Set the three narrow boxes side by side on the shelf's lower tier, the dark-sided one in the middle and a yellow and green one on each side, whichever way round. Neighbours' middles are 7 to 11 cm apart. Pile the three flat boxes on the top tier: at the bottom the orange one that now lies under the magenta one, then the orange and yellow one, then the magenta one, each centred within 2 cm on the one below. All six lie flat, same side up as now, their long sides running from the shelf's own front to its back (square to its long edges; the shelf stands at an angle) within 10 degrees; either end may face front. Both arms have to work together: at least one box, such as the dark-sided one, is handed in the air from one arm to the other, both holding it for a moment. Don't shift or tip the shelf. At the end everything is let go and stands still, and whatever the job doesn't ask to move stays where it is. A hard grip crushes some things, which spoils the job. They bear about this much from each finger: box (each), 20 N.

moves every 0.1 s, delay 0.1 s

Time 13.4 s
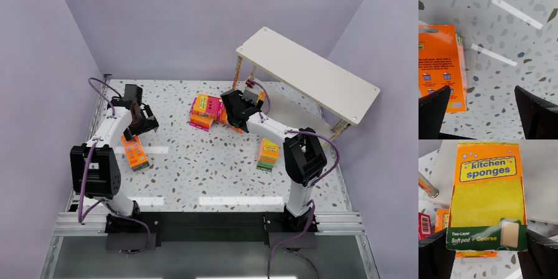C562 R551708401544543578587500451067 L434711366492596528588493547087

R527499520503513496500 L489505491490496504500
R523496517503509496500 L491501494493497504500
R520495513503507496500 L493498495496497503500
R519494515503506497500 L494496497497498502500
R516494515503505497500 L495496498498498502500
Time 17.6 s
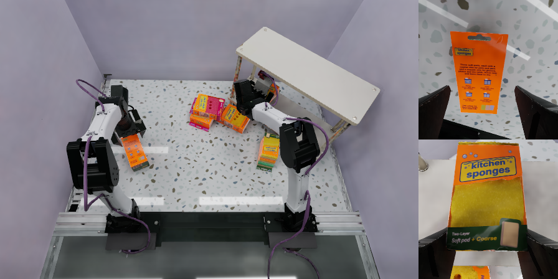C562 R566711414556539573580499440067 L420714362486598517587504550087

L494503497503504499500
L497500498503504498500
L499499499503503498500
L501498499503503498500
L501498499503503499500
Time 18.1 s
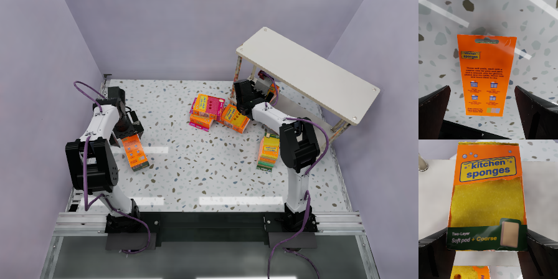C562 R566711414556539573580499440067 L418715361487598517587503549087

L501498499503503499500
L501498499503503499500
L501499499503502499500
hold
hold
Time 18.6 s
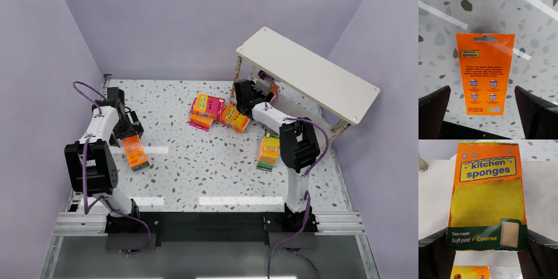C562 R566711414556539573580499440067 L419714361488597520588501547087

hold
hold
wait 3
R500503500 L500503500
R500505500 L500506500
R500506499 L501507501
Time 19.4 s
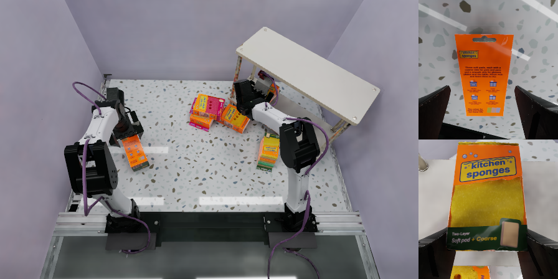C562 R566711414556539573580499440067 L419714361488597521588501547087

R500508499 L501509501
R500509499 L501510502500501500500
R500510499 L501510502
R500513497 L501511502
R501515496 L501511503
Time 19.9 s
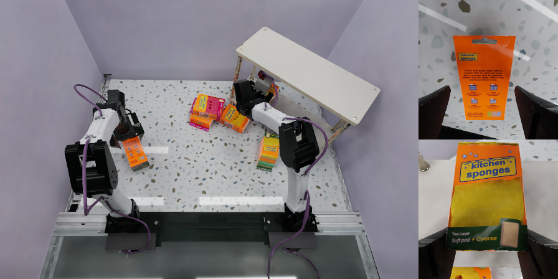C562 R565712415556539573580500439067 L419717361488597521589501546087

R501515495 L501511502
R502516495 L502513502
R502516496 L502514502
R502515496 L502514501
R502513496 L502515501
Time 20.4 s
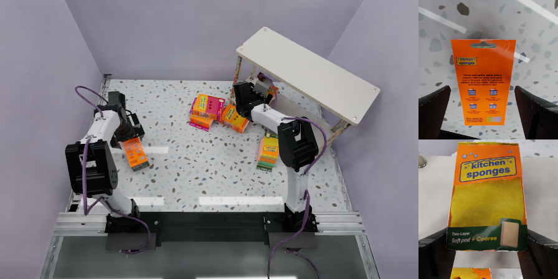C562 R565715414556539573580500439067 L419719361488597522589500546087

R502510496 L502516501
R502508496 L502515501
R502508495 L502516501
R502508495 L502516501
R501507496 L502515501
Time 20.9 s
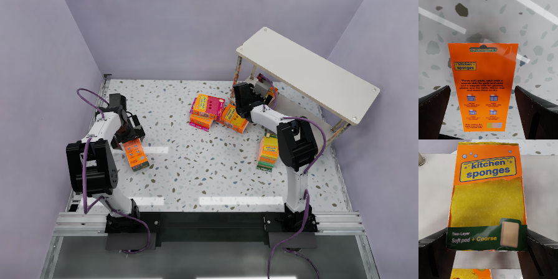C562 R566717414556539573580499439067 L419722361488597523589500546087

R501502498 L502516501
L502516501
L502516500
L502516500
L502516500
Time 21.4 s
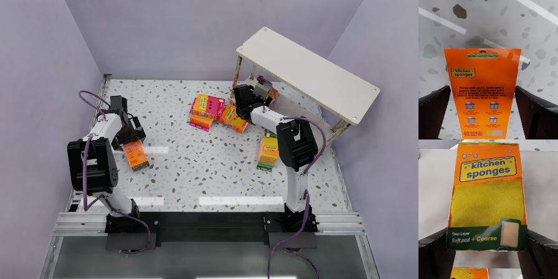C562 R566718413556539573580499440067 L419725361488597522589500546087

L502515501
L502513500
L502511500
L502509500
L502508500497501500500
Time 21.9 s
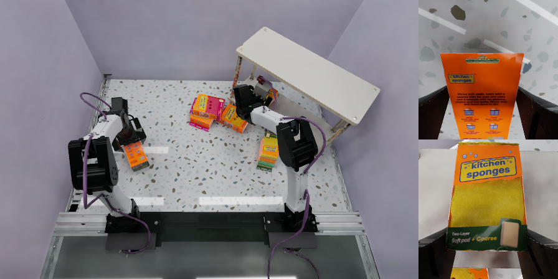C562 R566718413556539573580499439067 L419726361488597523589500546087

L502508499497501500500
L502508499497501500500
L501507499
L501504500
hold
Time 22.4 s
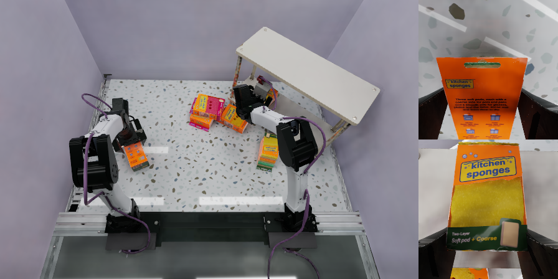C562 R566718413556539573580499439067 L419729361488597520589501546087

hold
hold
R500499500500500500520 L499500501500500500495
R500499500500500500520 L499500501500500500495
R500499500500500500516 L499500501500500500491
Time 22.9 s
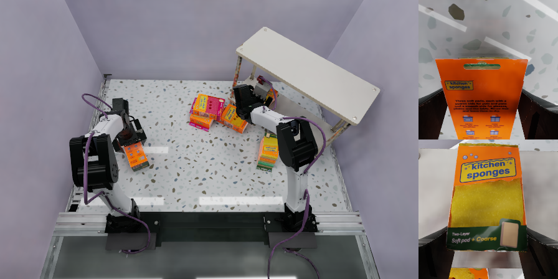C562 R566718413556539573580499439084 L419729361488597520589501546082

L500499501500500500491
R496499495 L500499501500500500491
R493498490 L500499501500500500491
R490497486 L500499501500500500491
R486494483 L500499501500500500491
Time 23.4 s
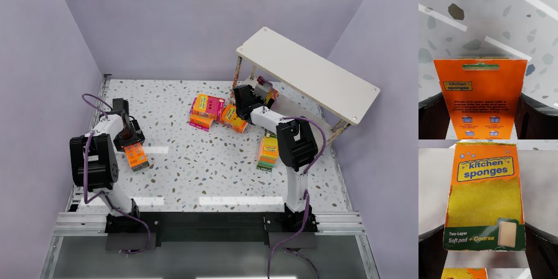C562 R566719412557539572579498439085 L419729361488597520589501546068

R482488481 L500485502501500500493
R482485480 L501472502501500500495
R481481478 L510464506501498498495
R480480476 L521462509501497497500
R476476471498498500500 L532469509500495495506
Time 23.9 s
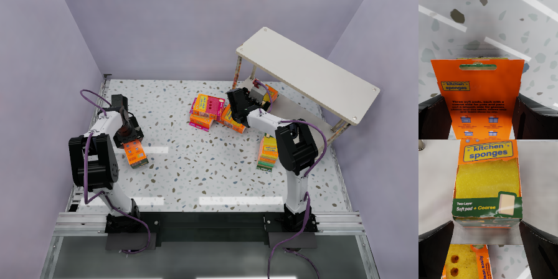C562 R559715406556539573580499440085 L420723364489597521589500546066

R473472469497496501500 L539478508499493494500
R478472474498496501500 L532488503498492494500
R480476476495491501500 L533494503497491493500
R481482477492487501500 L536495504496490493500
R479488474489481501500 L543493507497489492500
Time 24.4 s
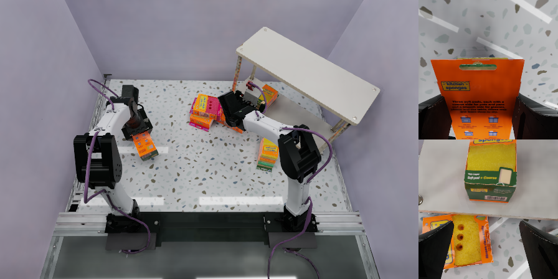C562 R552708397551541576583498445085 L431718368492597521587496549066

R475495469485476501500 L549490510498489492500
R473499467484472500500 L549491506497488492500
R471500469484471500500 L548491504496488492500
R471502468485470499500 L547493501495488492500
R470501469487469500500 L547492500495488492500
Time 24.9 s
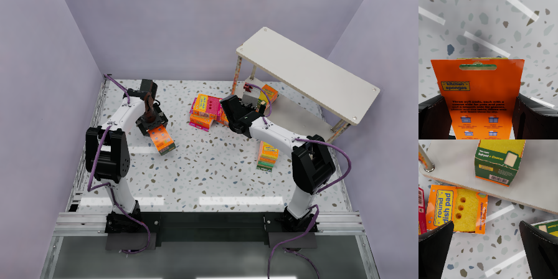C562 R546704386532551580594493467085 L450716374498598521583490555066

R470501468488468500500 L547492498495487493500
R469499469490468500500 L548492497495487493500
R468497470492467501500 L548492494495487493500
R468498470493467501500 L548493493494488493500
R469498469494467500500 L547493491494488494500
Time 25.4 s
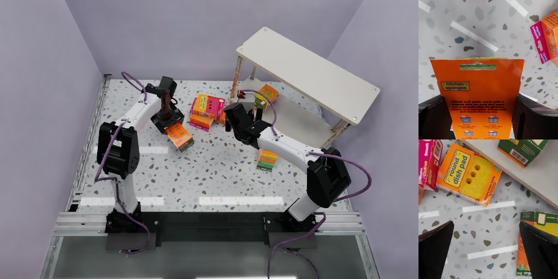C562 R541704375507561579599489499085 L468714375504598519577485562065

R469498469495467500500 L546493490493488494500
R469497468496466501500 L546494488493488495500
R470497468497466501500 L545493486493488495500
R471497468498466501500 L545494484493487495500
R470497468500466501500 L544494483492487496500
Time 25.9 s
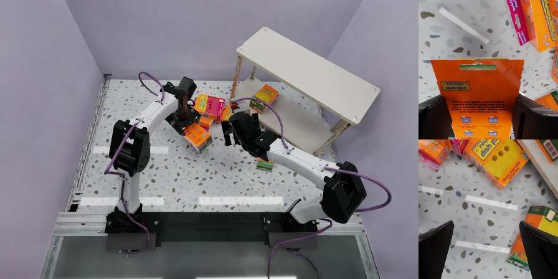C562 R536703364484565575594488531085 L486713373508599515571484568065

R470497467500465501500 L530495486493489497500
R471497466501465501500 L516496490495492498500
R472496467502466502500 L503497492496493499500
R474496469503469502500 L498497494496494500500
R475497475503473503500 L497497495497495500500
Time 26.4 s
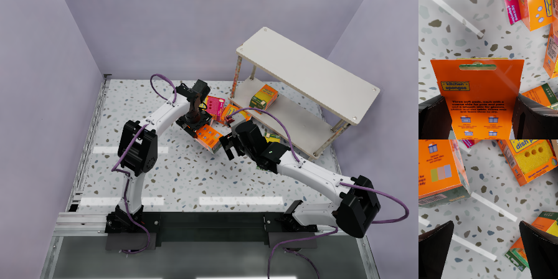C562 R532703353461565566579487560085 L495712371510599513567484573065

R474499485502478503500 L497497495497496500500
R473501493502482503500 L498497496498497500500
R473501496501484503500 L498497497
R474503497501486503500 L499497499
R475506497500487502500 L499497500
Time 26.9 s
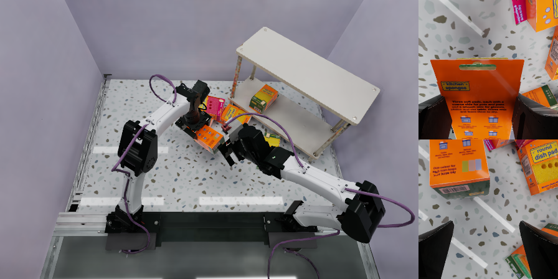C562 R528703351452563561570486570085 L494712369509599510564487575065

R475506498500488502500 L500497500
R475506498500488502500 L500497501
R478504497500489502500 L500497501
R481501497500490503500 L500497501
R483499496500491503500 L500497501
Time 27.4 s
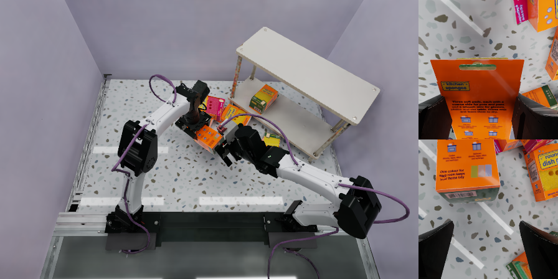C562 R525705351450563559566485573085 L494712369509599510564487576065

R484500496500492503500 L500497501
R485500496500492503500 L500497501
R485500497500493503500 L500497501
R487501497500494502500 L500497500
R491501497500495501500 L500497500
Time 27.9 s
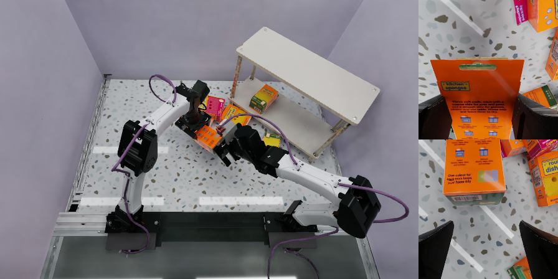C562 R522705351446562557563486576085 L494712369509599510564487576065

R495500498 L500497500
R498499499 L500498500
hold
hold
hold
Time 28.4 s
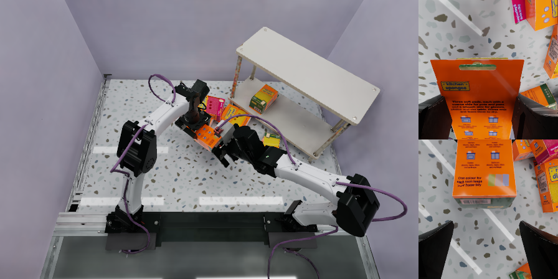C562 R521705350443561555560486578085 L494711369509599511564486576065

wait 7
L500502499
hold
hold
hold
hold
R498500502
R496500504502500500500
R495500505
R493500507504499500500
R492499509504499500500
R492499509505499500500
R492499510505500500500
R492498511505500501500
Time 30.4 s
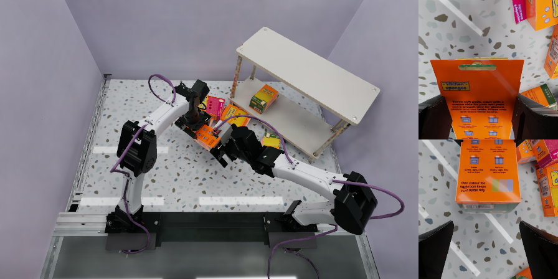C562 R518706351442560555559485579085 L494711369509599511564486576065

R493498511505500501500
R493498511504500500500
R493499511503501500500
R493499511
R492497512503501501500
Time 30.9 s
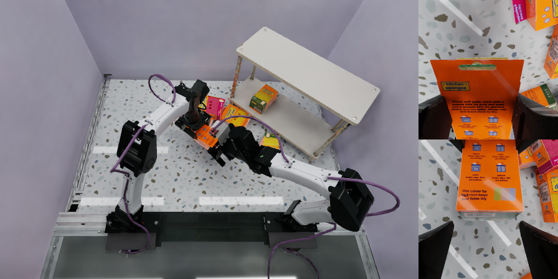C562 R517708353442560555558483580085 L494711369509599511564486576065

R490494513503501501500
R490491514504501502500
R489490515504501502500
R488489515504501503500
R488488515505501503500
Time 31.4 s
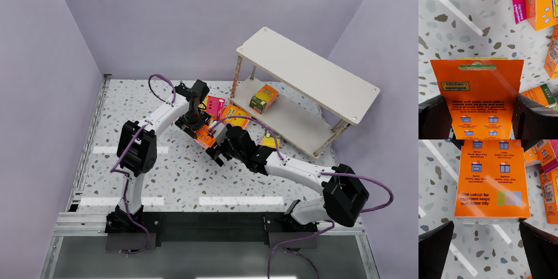C562 R515710354443561554558484580085 L494711369509599511564486576065

R488488516505501503500
R488489516504501502500
R488488516504501502500
R488488516504501502500
R489489515504501502500
